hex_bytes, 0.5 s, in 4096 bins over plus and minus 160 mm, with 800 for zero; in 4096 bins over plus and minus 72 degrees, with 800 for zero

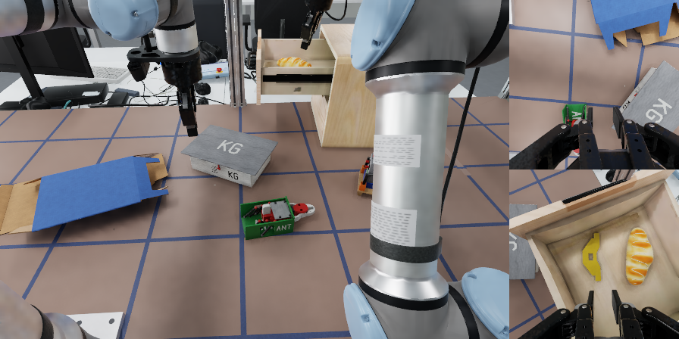R 158 308 963, -15 97 21, 42 -13 90, 26. L -143 365 570, 0 100 0, -15 0 99, 30. Camera 644, 0 65 76, 100 1 0

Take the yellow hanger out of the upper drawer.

7677F9C138A177A814B3B800800800800800800A82
